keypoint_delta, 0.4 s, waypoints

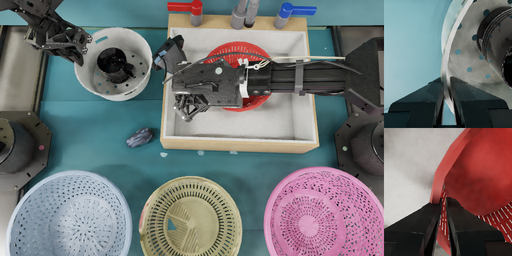R 53 587 250, 31 91 26, 70 -40 59, 2. L -285 587 350, 24 97 -7, 94 -25 -24, 2. Camera 677, 0 96 28, 100 0 0

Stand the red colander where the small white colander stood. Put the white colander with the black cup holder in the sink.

R488476466494498512484502511 L508447506496500503504498500
